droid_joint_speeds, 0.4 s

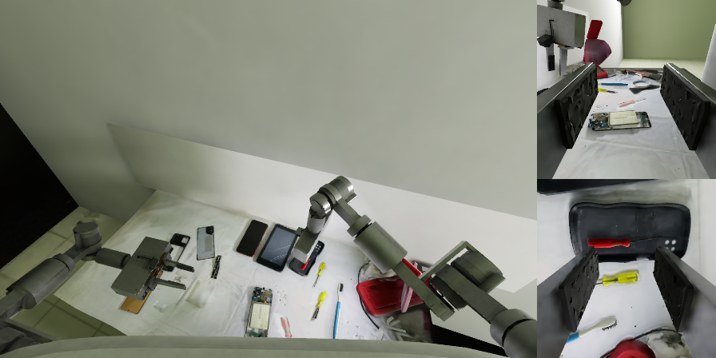R joints 148 -91 -136 -58 28 95 -20, 545 -144 113, 20 -5 -98, 82 -53 20, 39. L joints -107 -73 109 -55 -110 97 112, 392 234 198, -23 -97 -1, -97 23 -1, 44. Torso joints 57. Base. Camera 59 -2 904, 73 1 -69, 2 -100 1

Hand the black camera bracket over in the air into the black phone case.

done
